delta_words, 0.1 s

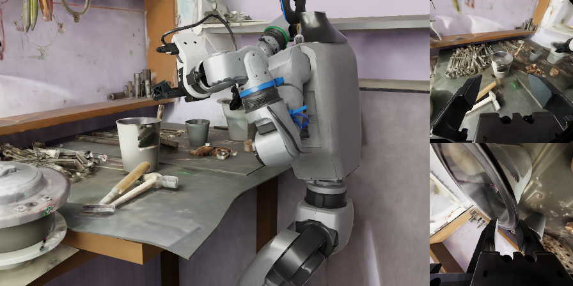R 53 157 1289, -33 63 71, -25 66 -71, 27. L -77 82 862, -53 27 81, 83 -7 56, 82. Camera 272, 0 21 98, 100 1 0

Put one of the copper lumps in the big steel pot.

R right 8 up 17 near 19 cw 1 open 1 L right 0 tipaway 0 open 1
